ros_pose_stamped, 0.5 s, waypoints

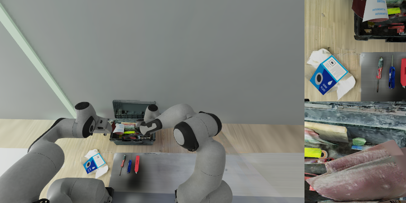R 492 -7 214, 5 16 -99, 18 -97 -15, 63. L 322 306 400, -3 0 -100, 0 -100 0, 78. Camera -94 -54 1204, 66 1 -75, 2 -100 1
right_pose: {position: {x: 0.4922, y: -0.0067, z: 0.2135}, orientation: {x: -0.992, y: -0.090, z: -0.033, w: 0.079}}
right_gripper: {position: 0.0627}
left_pose: {position: {x: 0.3219, y: 0.3056, z: 0.3999}, orientation: {x: -1.000, y: 0.001, z: 0.017, w: 0.002}}
left_gripper: {position: 0.0776}

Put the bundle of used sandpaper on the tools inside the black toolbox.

right_pose: {position: {x: 0.5053, y: 0.0665, z: 0.1971}, orientation: {x: -0.994, y: 0.002, z: -0.056, w: 0.095}}
right_gripper: {position: 0.0578}
